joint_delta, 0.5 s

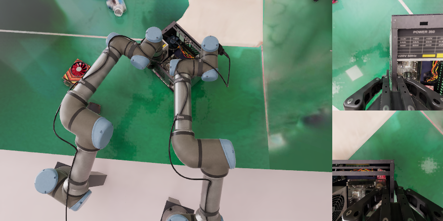R joints -72 -139 -47 -79 86 46, 840 -225 147, 11 -7 -99, -48 -88 1, 18. L joints -101 -139 -46 -87 89 -72, 763 42 149, -1 1 -100, 88 -48 -1, 16. Camera 208 -202 1396, 25 8 -96, 32 -95 0

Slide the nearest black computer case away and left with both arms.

R501518513472502501569 L499507534457499499571
